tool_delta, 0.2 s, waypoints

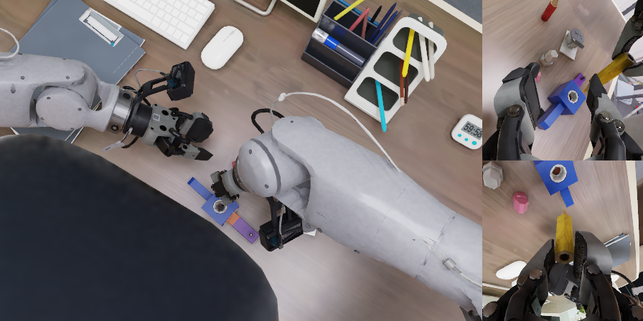R -21 772 93, -30 95 -4, -84 -29 -46, 19. L -64 789 171, 87 42 -24, 4 -55 -84, 45. Camera 967, 0 98 18, 100 0 0

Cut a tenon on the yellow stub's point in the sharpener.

R506510513511508485481 L499502500499500552501
